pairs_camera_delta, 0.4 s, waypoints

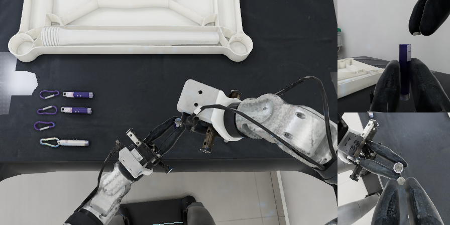R 42 16 557, -56 5 83, 31 -91 27, 8. L 12 27 599, 70 -69 -15, 67 72 -19, 12. Camera 719, 3 -26 -96

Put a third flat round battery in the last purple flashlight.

R: position x=-9 y=-2 z=-1 rotation rx=+0.6 ry=-0.1 rz=-0.6 grip=-3 | L: position x=+0 y=+0 z=+0 rotation rx=+0.0 ry=+0.0 rz=+0.0 grip=-12
